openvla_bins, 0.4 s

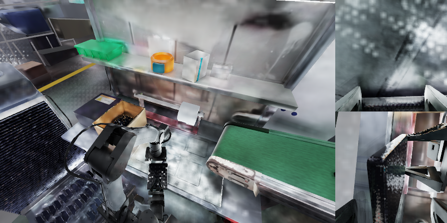R -49 366 645, -1 -49 87, -1 -87 -49, 73. L -62 276 740, -1 76 65, 100 0 2, 64. Camera 731, 1 -72 -69

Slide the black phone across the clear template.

128 128 128 128 128 128 188 128 128 128 129 128 128 161
